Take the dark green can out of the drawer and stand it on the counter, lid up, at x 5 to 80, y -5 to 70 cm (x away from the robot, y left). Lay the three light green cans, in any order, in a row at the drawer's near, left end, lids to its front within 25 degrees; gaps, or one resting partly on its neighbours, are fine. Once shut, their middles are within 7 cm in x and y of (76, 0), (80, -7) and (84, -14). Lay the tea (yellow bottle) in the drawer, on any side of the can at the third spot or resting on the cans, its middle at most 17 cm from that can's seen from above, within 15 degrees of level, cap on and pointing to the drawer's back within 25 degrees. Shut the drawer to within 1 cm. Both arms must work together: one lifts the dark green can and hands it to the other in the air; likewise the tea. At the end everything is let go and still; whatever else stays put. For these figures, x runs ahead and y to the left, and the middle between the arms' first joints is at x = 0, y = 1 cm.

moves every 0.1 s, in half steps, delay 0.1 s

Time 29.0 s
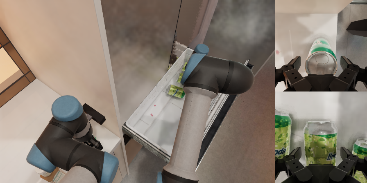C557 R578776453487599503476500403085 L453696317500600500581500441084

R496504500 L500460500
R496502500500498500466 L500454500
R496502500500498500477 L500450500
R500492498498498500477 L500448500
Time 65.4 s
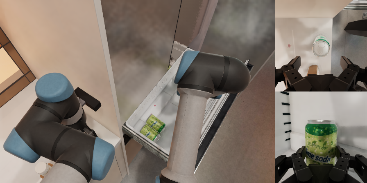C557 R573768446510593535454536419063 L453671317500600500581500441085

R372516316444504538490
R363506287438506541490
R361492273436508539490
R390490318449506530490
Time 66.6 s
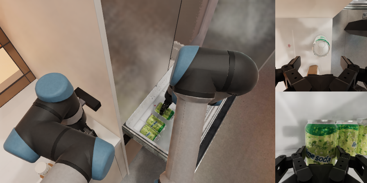C557 R539769390476595480447470421063 L453671317500600500581500441085

R496496496
R498496498
R498498498
hold
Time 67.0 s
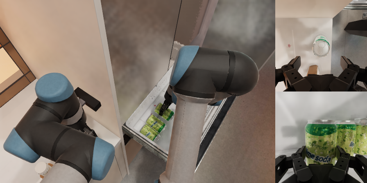C557 R538768389476595479447469421063 L453671317500600500581500441085

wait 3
L453494473
L361482402
L284478324
L305482333
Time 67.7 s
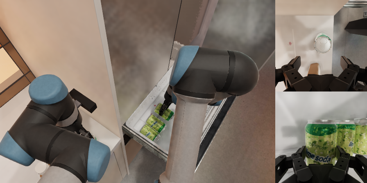C557 R538768389476595479447469421063 L447670313500600500581500441085

L325490329
L386496377
L431500419
L463502454
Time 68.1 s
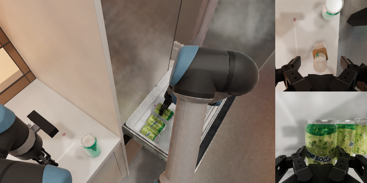C557 R538768389476595479447469421063 L425668294500600500581500441085

L483502476
L493502489
L497502494
hold
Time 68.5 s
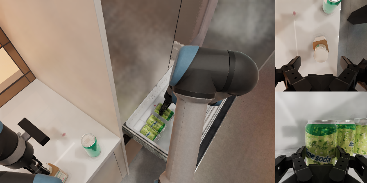C557 R538768389476595479447469421063 L422668290500600500581500441085

hold
L502500504
L502500504
L502500504
L502500504
L502498504
L502498504
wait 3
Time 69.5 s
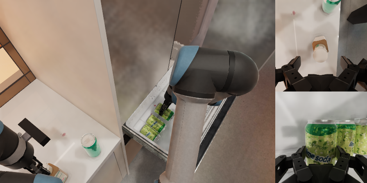C557 R538768389476595479447469421063 L422668290500600500581500441085

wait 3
R500508502 L498510498500500500479
R500518502 L498520498500500500479
R502528502 L498532498500502500479
R502534502 L498540496
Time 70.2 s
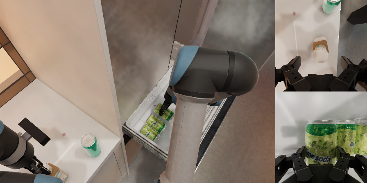C557 R538769389476595479447469421063 L422669290500600500581500441081

R500532502 L498544496498504500486
R500528502 L498546496
R500522500 L498548496
R500518500 L498548496498504500500
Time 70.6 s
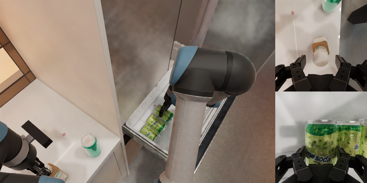C557 R538773389476595479447469421063 L422673290500600500580500440064

R500514500 L498550496
R500510502 L497548494
R500508502502500500514 L497550494
R500506502502500500512 L497548494
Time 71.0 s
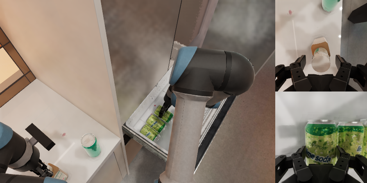C557 R538775389476595479447469421063 L422678290500600500579500439064

R500504502502500500512 L498542496
R500502500502500500512 L498536496
R500490502500500500511 L500530496
R502480504 L500526496
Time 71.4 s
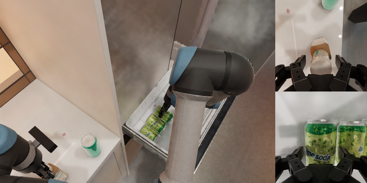C557 R538775389476595479447469421075 L422683290500600500579500439064

R505468508 L500520496500500500460
R507460509 L500516496500500500460
R507454511 L500512496500500500460
R507450511 L500508496
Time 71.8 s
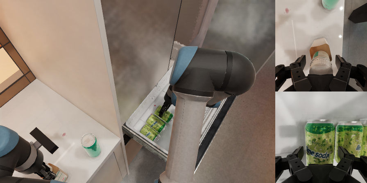C557 R538773390476595479447469421075 L422685290500600500579500439061

R507448509502500500510 L500508496498500500460
R505448508502500500510 L498506496498500500473
R503446506502500500510 L499494494498500500475
R502446504500500500510 L499484494498500500475
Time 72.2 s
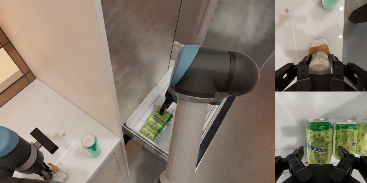C557 R539767391476595479447469421079 L422685290500600501579500439040

R500458502 L501474490498500502475
R500470502 L503466488
R500480500 L503468490
R500488500 L507468489
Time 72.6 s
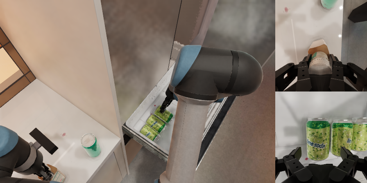C557 R539763391476595479447469421085 L422684289500600499579500439039

R500490500 L507470487
R500492500 L509472487
R500494500 L509474487
L509474487
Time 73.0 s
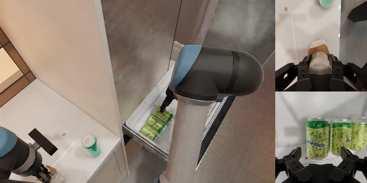C557 R539762391476595479447469421085 L423681287500600499579500439039

L509476487
L509478487
L509480489
L507480489
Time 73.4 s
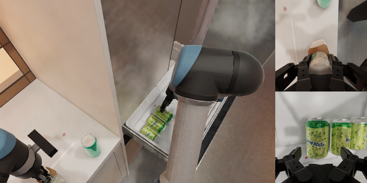C557 R539761391476595479447469421085 L424679285500600499579500439038

L507482491
L505482491
L505484491
L505484493
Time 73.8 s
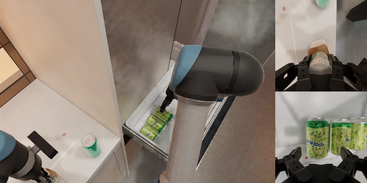C557 R539761391476595479447469421085 L425677284500600499579500439038

L504486496
L504486496
L504488496
L504488496
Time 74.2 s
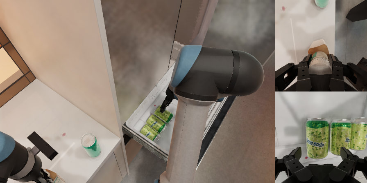C557 R539761391476595479447469421085 L426676283500600499579500439038

L502488496
L502488496
L502488498
L504488498
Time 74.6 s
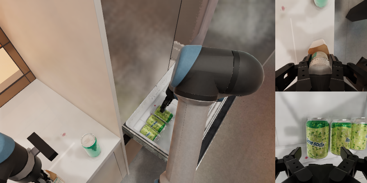C557 R539761391476595479447469421085 L426676282500600499579500439038

L504488498
L504488496
L504488496
L502488496
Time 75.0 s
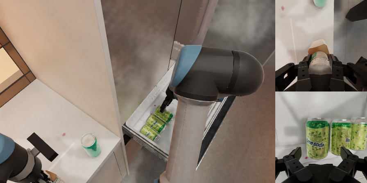C557 R539761391476595479447469421085 L426675282500600499579500439038

L502490498
L500490500
L500492500
L500492502
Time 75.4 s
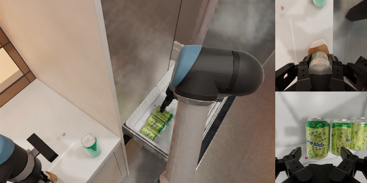C557 R539761391476595479447469421085 L427675281500600499579500439038

L500494502
L500494502
hold
hold
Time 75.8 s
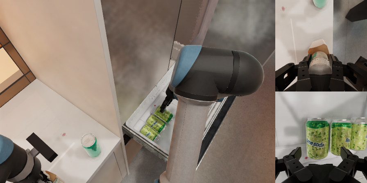C557 R539761391476595479447469421085 L427674281500600500579500439038

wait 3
L530496521503512494490
L612480571510540481490
L726458621520576464490
L713460612519572466490
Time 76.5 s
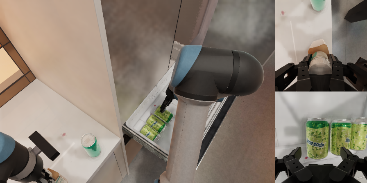C557 R539761391476595479447469421085 L431673284502600501576499435038

L796444620523596455490
L732456582517574466490
L773450568518584462490
L706462543513562472490
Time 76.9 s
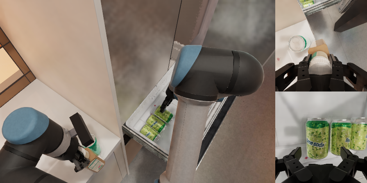C557 R539761391476595479447469421085 L461667298519598506549496413038

L688466528513556474490
L628476515508538481490
L583484507507526487490
L547492503503514492490
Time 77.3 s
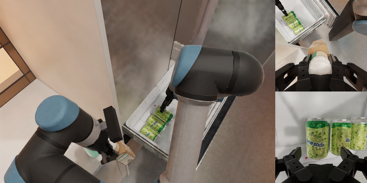C557 R539761391476595479447469421085 L483663303531595505526497404038

L524496501502508496490
L512498503
L508500501
L504500502
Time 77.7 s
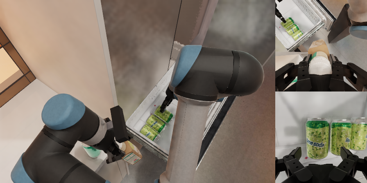C557 R539761391476595479447469421085 L487662303534594505522497402038

hold
hold
R500494498500498500500
R497480488498494504500
R491456475497486510500
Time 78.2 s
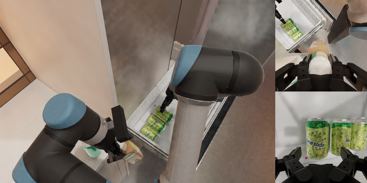C557 R539761391476595479447469421085 L488662303534594504521497402038

R483426458496478517500
R475396436495470525500
R467366415493462533500
R459340394494456541500
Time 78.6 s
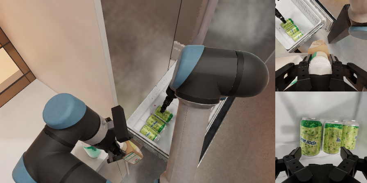C557 R537754386472593475455465418085 L488662303534594504521497402038

R449318375495452549500
R441302355496450557500
R433290338499448562500
R446336371501462550500
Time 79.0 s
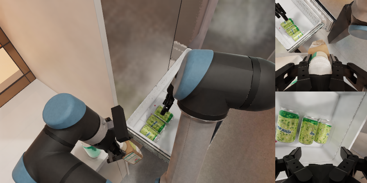C557 R532733373461585466480456412085 L488662303534594504521497402038

R441334359504462554500
R436330350506464556500
R428318333509464563500
R441356363507472552500
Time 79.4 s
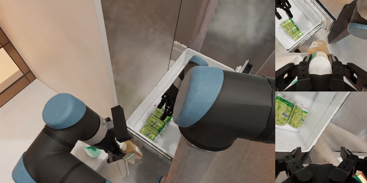C557 R525712355449575459506455411085 L488662303534594504521497402038

R435356358512474553500
R432358354514476555500
R425356345516478559500
R423358341518480560500
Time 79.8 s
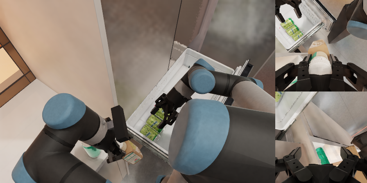C557 R517694338438564455526463411085 L488662303534594504521497402038

R424368347520484558500
R429384363520488552500
R437404382519490546500
R448426405516494537500
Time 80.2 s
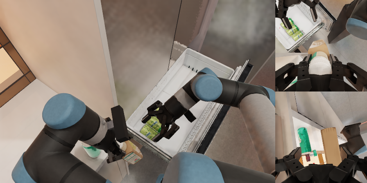C557 R508678320427551454540478411085 L488662303534594504521497402038

R463448432511496527500
R475468456506498517500
R485482475503500510500
R493492487
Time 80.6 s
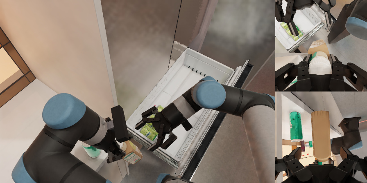C557 R503670311422544455545488411085 L488662303534594504521497402038

R497496492
R498498496
hold
hold
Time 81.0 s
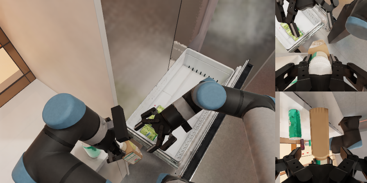C557 R502669310422543455545489411085 L488662303534594504521497402038

hold
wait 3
R492508497500500502480
R483514492500500504480
R474520487500500504480
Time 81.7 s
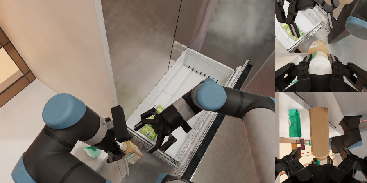C557 R502670309421543455544489411085 L488662303534594504521497402038

R468522485499498506490
R466524483499498506491
R464524482
R462524482
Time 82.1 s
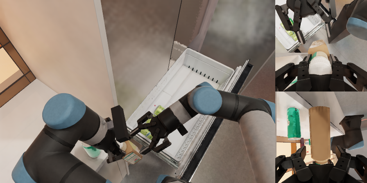C557 R499672308421541455545489411065 L488662303534594504521497402038

R462524480
R462522480
R461522478
R468518481
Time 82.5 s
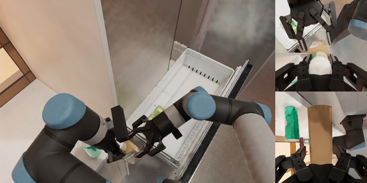C557 R494675305420540455545490411065 L488662303534594504521497402038

R472514485
R479510488
R483508490
R487506493500500502488
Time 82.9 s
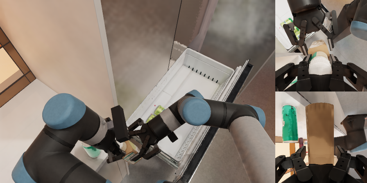C557 R491677303420540455545490411065 L488662303534594504521497402038

R491506495500500502488
R494504497500500502484
R496504496500500500484
R496502496500500500489
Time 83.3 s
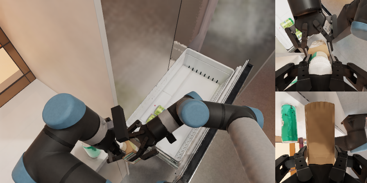C557 R489677303420539455545490411055 L488662303534594504521497402038

R496502498500500500492
R498502498500500500489
R498500500500500500490
R498500500500500500476 L500498500500500500537
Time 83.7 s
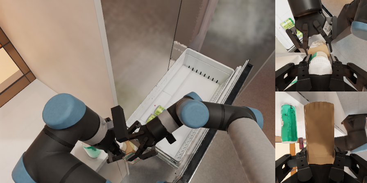C557 R489677303420539455545490411049 L488662303534594504521497402038

R498500498500500500477 L500498500500500500537
R498500498500500500477 L500498500500500500537
L500498500500500500537
L498488500500500500536
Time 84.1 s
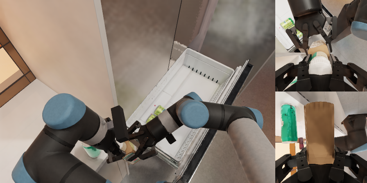C557 R489677302420539455545490411048 L488662303534594504521497402047

L494478499500500500521
R504492504 L490468499500500500506
R511484509 L486462499
R515476512 L484460498
